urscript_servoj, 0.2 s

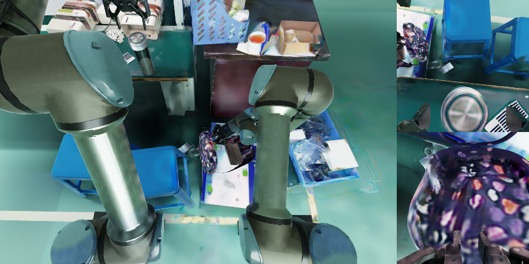R joints 84 -16 102 -159 -53 -117, 494 -62 452, -18 62 -76, -96 -27 1, 24. L joints -83 -128 -50 -102 92 2, 715 267 1035, -18 3 -98, -9 99 4, 88. Camera 71 7 1531, 40 1 -91, 1 -100 -1
servoj([1.4624, -0.2829, 1.7794, -2.7707, -0.9199, -2.0379]) # right
rq_move(186) # right
servoj([-1.4444, -2.2316, -0.8662, -1.7884, 1.6101, 0.0288]) # left
rq_move(0) # left

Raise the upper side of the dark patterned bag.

servoj([1.5153, -0.2845, 1.7925, -2.8276, -0.9179, -1.9686]) # right
rq_move(185) # right
